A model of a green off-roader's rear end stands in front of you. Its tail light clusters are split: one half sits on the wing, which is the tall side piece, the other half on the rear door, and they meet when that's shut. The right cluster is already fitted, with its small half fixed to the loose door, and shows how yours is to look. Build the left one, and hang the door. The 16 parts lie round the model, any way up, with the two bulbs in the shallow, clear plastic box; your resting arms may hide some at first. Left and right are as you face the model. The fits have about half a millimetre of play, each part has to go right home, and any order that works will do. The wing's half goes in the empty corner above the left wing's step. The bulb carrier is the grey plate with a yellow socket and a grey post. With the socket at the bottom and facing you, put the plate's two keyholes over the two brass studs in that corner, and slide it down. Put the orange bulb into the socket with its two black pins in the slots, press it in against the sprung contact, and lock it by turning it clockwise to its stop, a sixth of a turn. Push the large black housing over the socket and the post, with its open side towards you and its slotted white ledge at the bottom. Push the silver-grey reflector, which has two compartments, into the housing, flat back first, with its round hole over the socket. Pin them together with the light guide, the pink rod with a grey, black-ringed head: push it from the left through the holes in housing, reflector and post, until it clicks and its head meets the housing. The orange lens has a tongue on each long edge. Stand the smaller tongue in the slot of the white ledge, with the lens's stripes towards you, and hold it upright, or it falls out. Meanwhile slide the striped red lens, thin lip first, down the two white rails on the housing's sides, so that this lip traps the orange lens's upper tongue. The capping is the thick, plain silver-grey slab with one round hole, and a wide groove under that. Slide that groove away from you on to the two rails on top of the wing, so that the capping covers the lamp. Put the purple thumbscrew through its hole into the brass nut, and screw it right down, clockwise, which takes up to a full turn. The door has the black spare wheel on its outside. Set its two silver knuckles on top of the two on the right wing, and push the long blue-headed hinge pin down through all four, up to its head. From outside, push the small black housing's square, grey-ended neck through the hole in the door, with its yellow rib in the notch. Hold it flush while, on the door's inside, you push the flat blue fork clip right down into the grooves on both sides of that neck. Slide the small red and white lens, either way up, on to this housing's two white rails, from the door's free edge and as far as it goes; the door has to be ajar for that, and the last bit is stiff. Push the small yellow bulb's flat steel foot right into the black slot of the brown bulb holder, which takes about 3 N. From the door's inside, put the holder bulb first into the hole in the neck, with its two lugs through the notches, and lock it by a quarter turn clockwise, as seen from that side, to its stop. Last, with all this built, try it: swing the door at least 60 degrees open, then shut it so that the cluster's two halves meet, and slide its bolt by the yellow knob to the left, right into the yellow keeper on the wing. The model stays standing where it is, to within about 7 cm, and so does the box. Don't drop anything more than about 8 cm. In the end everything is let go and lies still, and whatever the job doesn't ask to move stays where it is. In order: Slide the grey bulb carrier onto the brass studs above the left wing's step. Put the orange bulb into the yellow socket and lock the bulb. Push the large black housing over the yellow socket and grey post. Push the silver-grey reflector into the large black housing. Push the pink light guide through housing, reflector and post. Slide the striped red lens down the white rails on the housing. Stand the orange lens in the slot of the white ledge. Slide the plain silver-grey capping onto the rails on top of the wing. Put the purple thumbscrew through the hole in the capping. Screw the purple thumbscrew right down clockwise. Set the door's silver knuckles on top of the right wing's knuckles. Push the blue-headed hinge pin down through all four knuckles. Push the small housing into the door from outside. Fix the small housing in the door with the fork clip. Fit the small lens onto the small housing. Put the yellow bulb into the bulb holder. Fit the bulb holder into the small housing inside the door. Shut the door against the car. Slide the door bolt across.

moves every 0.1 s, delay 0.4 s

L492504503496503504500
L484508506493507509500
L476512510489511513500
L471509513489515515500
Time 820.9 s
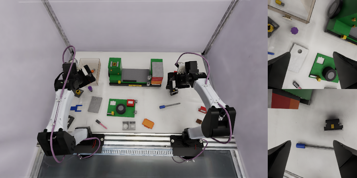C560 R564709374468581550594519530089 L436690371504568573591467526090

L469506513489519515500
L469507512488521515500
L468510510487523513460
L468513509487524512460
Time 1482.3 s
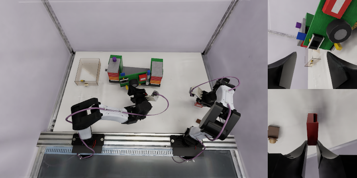C560 R614723348478595522528485595020 L500698362499511599540591490064

R461485525523498506490 L503484484493506480500
R460483527523498508490 L503485483493506480500
R462483527522498508490 L502487484493505481500
R461481526522497510490 L501488482492505481500
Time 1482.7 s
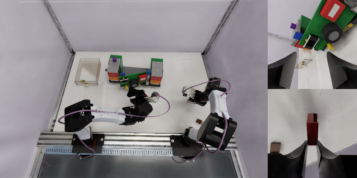C560 R600722353474590536525471592020 L503695356508515598554582483064

R460480526522496511490 L500487483491505481500
R460478525522496512490 L499487483491504482500
R458476523521495513490 L498486483490504481500
R457474522521494514490 L497487482490503481500
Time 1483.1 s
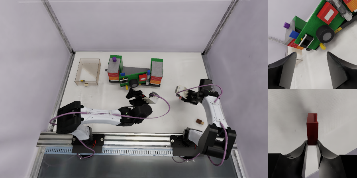C560 R587720357467582546523459588020 L505693351516520597566571475064

R458473520520494514490 L496489482490503482500
R456471517519493515490 L496488482489502483500
R455469515519493516490 L495488482488502483500
R456468513518493516490 L495488483488501483500
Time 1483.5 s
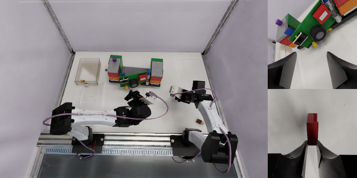C560 R576718361458574553521452585020 L506690347523524594574559467064

R456467509518492517490 L494488483488501483500
R455466507517492518490 L494489482487501483500
R457465505516492518490 L495489483488500484500
R456463502515491519490 L494488483487500484500
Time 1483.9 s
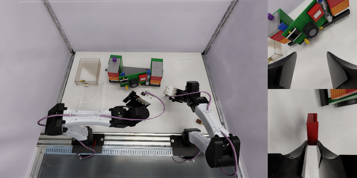C560 R561715363444561555520445581020 L507687341529530591582541460064

R457461499515490519490 L494487483486499484500
R459461497515490519490 L493488484487499485500
R459460492514489519490 L492487483486498485500
R459459490513489520490 L490488482485498485500
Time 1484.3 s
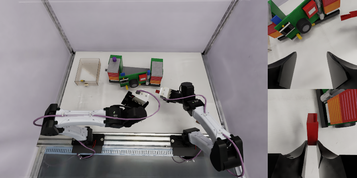C560 R548711362431550553520443580020 L507684336534535587586524456064

R466461491512490518490 L490489485486498487500
R466460488512490518490 L488489485485497486500
R467459485511489519490 L486489484483496485500
R474463488511492516490 L488491487486497488500
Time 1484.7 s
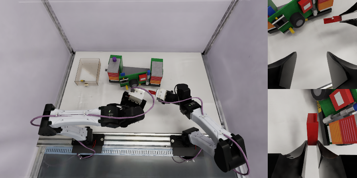C560 R536707359421539548519442579020 L506681331538541583589509455064

R474462483510490517490 L489493490486496488500
R475462482509491517490 L490496494487496489500
R479464485509492516490 L492497497489496492500
R481465484509492516490 L497500504493497494500
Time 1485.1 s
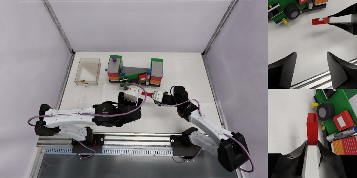C560 R526702353412528539517443580020 L505678327541547578590492458064

R485466486509493515490 L501501510496498495500
R487467487508494514490 L503504513499499497500
R489469488508495513490 L504504512500500497500
R491470491508496512490 L504504507
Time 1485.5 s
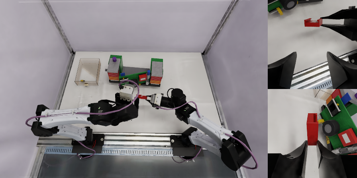C560 R517698346406518529515444581020 L503677324542553573590479463064

R494472492508497511490 L502503504
R495473493508497510490 L501501503
R496474493507497510490 L500502503
R496475493507497510490 L499502503
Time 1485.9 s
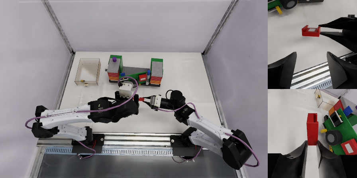C560 R514695343404512524514445582020 L504678327542554573591475466064

R496476493507497510490 L499502503
R497476494507498509490 L498502503
R499478496507499508490 L499499502
R501479499507500508490 L499498501
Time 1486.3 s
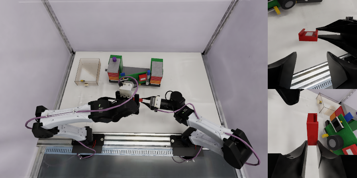C560 R511693340403509521513445583020 L505678327543553573590474465064

R502480500507500507490 L499497500
R502480501508501507490 L499498500
R502480501507501507490
R502480501507501507490
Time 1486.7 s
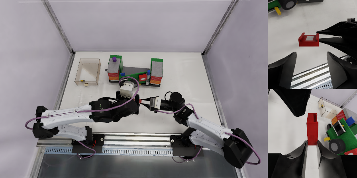C560 R510692338402507518512446583020 L505679328543553573590476464064

R502481502507501506490
R501485502506501505490
R501491501504500503490
R501497501
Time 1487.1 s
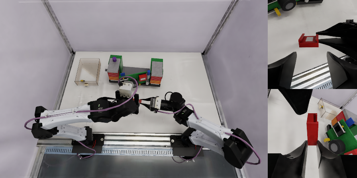C560 R510691338402505518512445583020 L505678328544552573590475464064

hold
R501502501
R501502501
R501502501
